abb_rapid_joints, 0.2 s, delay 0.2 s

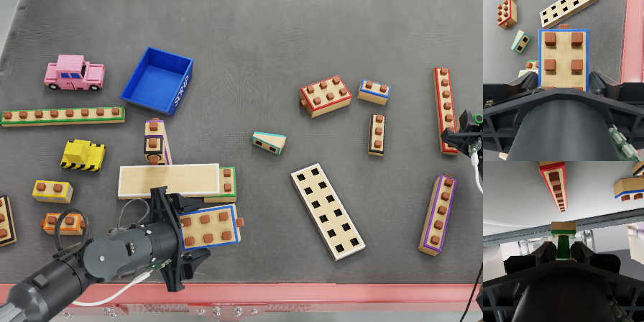R joints -38 103 -52 -46 -38 41, 448 -493 120, 94 -15 -32, 20 97 15, 17. L joints -33 77 -39 -53 17 -80, 253 37 100, 43 -61 -67, -89 -15 -43, 63. Camera -6 -4 840, 46 -5 -88, -4 -100 3
T_ROB_R: MoveAbsJ [-37.9,103.4,-52.5,-46.2,-37.5,41.2], vmax, fine, tool0;
T_ROB_R: g_MoveTo 17.5;
T_ROB_L: MoveAbsJ [-33.4,76.7,-39.2,-52.9,17.0,-80.4], vmax, fine, tool0;
T_ROB_L: g_MoveTo 63.3;

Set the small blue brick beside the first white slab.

T_ROB_R: MoveAbsJ [-39.6,104.1,-51.9,-47.0,-42.3,39.5], vmax, fine, tool0;
T_ROB_R: g_MoveTo 0.0;
T_ROB_L: g_MoveTo 22.4;
